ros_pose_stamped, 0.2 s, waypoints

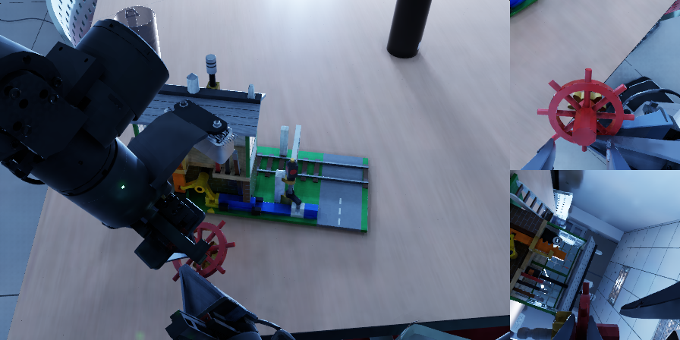R 229 78 157, 88 47 3, -23 37 90, 7. L 246 89 203, 21 -35 -91, -73 -67 9, 33. Camera -55 22 601, 70 -2 -72, -3 -100 0
right_pose: {position: {x: 0.2294, y: 0.0782, z: 0.1567}, orientation: {x: 0.216, y: 0.662, z: 0.517, w: 0.498}}
right_gripper: {position: 0.0071}
left_pose: {position: {x: 0.2456, y: 0.0892, z: 0.2027}, orientation: {x: 0.899, y: -0.385, z: 0.172, w: 0.122}}
left_gripper: {position: 0.0334}

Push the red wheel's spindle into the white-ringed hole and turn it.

right_pose: {position: {x: 0.2290, y: 0.0787, z: 0.1569}, orientation: {x: 0.216, y: 0.662, z: 0.518, w: 0.498}}
right_gripper: {position: 0.0000}
left_pose: {position: {x: 0.2499, y: 0.0834, z: 0.1968}, orientation: {x: 0.898, y: -0.380, z: 0.187, w: 0.117}}
left_gripper: {position: 0.0340}
